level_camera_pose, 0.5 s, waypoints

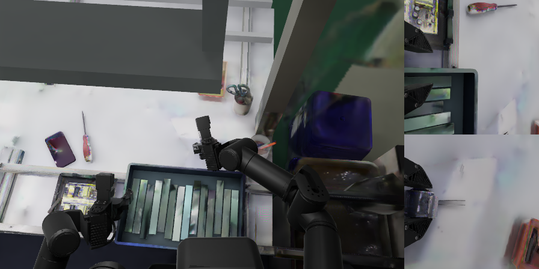R 16 1246 492, -13 86 49, 96 -1 26, 45. L -270 1128 270, 3 82 58, 100 0 -6, 49. Camera 1281, 0 92 39, 100 0 0
R504811373487586549596499526045 L433782318503582558600500494049

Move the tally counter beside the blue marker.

R504811373487586549596499526042 L436784315504582557600500493045
